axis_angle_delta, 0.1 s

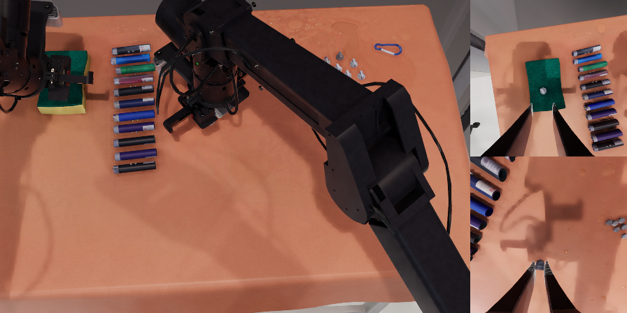R 411 4 30, 4 4 -100, 60 -80 0, 11. L 457 246 75, 45 -5 -89, -13 -99 -1, 26. Camera -31 -9 850, 42 -2 -91, -4 -100 0

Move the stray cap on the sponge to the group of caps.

right position: 2.2 -6.0 1.3; rotation: -0.07 0.19 -0.98 7.5; gripper: 0.0
left position: 0.0 0.0 0.0; gripper: 2.6
